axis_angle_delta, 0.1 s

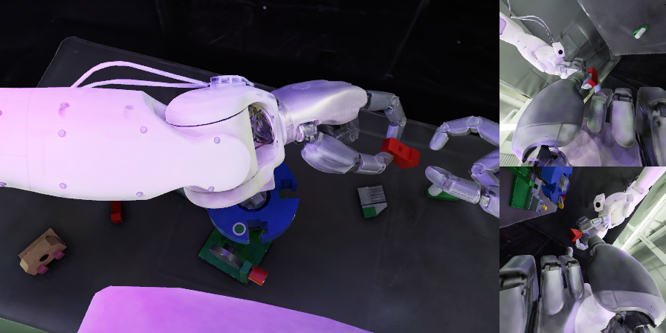R 433 -159 349, 3 93 -36, -96 13 24, 31, tips -46 -73 200, -41 -110 199, -21 -75 99, -2 -79 92, 15 -87 82. L 437 -107 346, -9 -80 -59, 100 -8 -3, 16, tips -42 85 194, -42 109 196, -20 75 102, 0 77 96, 19 83 84. Camera 187 3 796, 38 9 -92, 24 -97 0

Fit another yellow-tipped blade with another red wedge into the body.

right position: 0.0 -0.1 1.4; rotation: 0.89 0.46 0.00 2.3; gripper: 3.3; thumb: 0.0 0.0 0.0; index: 0.0 0.1 0.0; little: 0.0 0.0 0.0
left position: 0.0 0.0 0.2; rotation: -0.36 -0.91 -0.19 2.7; gripper: 0.0; thumb: 0.0 0.0 0.0; index: 0.0 0.0 0.0; middle: 0.0 0.0 0.0; ring: 0.0 0.0 0.0
